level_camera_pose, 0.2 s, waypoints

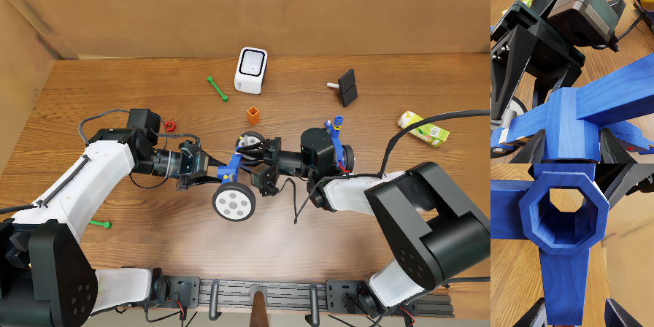R -36 597 263, -96 17 23, -1 -82 57, 39. L -85 564 213, 90 43 -1, -8 14 -99, 33. Camera 748, -4 92 38, 100 5 0
R491649316404517523499418557039 L479641303590543499492514401033

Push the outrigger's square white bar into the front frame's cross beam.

R495650317406519528500417555040 L479641303590543498491513401012
